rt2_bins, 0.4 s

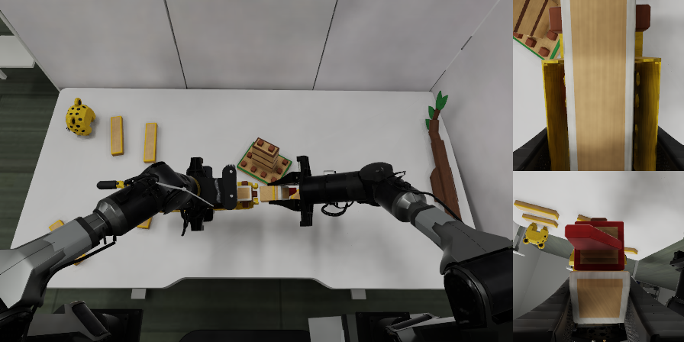R 277 -50 173, 12 83 -54, -96 -5 -29, 31. L 271 96 167, 30 -19 -93, -95 -6 -30, 63. Camera 4 -2 856, 43 -1 -90, 2 -100 2

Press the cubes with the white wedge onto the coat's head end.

0 127 130 127 128 128 128 255 128 128 128 127 128 129 198
